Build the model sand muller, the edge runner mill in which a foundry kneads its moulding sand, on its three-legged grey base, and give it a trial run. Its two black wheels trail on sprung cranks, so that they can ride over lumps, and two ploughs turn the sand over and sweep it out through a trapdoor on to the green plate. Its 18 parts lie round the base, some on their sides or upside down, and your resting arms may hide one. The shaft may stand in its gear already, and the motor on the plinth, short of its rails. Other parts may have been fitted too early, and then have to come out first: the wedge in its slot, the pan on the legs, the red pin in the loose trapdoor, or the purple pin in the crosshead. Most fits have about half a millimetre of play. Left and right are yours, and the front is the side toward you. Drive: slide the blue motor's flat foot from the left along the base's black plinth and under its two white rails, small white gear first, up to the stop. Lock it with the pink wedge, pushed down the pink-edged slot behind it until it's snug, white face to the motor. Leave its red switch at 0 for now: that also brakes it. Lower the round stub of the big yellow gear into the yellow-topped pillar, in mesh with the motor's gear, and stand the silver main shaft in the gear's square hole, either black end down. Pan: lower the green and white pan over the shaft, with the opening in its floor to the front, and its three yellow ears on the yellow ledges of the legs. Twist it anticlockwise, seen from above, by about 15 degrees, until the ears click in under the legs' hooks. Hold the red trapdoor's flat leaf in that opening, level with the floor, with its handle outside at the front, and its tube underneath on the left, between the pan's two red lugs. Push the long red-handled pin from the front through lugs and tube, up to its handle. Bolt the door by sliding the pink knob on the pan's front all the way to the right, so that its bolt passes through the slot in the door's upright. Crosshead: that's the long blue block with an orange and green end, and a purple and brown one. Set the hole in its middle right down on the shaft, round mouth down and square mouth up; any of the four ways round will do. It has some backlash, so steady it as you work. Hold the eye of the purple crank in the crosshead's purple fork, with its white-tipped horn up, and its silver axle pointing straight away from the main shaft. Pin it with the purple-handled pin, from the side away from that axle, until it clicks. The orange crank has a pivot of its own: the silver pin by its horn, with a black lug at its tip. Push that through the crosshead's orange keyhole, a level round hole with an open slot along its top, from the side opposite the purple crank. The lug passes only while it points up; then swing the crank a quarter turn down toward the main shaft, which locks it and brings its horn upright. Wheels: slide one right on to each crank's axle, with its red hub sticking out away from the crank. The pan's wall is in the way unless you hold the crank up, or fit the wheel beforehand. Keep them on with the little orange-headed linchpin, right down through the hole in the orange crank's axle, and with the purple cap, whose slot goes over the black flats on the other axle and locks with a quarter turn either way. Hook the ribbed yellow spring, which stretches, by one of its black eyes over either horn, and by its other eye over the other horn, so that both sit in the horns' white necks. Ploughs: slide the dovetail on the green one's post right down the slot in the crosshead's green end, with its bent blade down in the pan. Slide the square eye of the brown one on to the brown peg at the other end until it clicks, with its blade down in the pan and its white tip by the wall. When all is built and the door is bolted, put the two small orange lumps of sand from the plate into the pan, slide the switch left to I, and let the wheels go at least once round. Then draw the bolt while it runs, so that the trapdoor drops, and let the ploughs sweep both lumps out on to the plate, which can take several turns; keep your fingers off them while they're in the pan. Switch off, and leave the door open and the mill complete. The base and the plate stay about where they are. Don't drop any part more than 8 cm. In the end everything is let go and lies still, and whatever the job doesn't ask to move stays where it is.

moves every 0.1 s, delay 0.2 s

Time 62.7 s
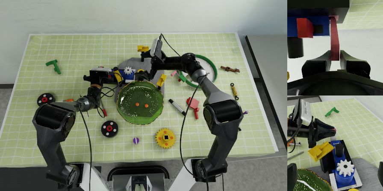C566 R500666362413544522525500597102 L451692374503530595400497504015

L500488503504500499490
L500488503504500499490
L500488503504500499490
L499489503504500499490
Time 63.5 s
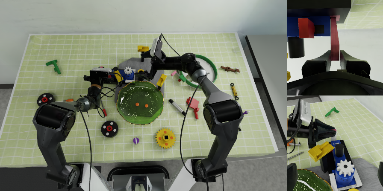C566 R500666362413544522525500597102 L452692374504529596400498505015

L500493502
L500494502
L499496501
hold
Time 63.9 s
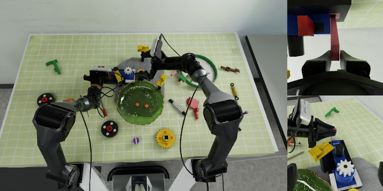C566 R500666362413544522525500597102 L452691375504528596400498505015

hold
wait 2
L502503500501501500490
L503505500
L504506500
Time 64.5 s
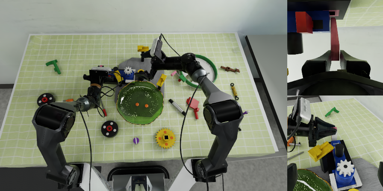C566 R500666362413544522525500597102 L451690375503527596400498504015

L503509499
L503510499
L503510499
L503510499
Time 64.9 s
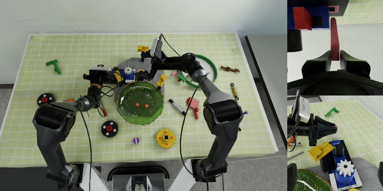C566 R500666362413544522525500597102 L451688375503525597400497504015

L503509499
L502507499
L502504499
L501503499
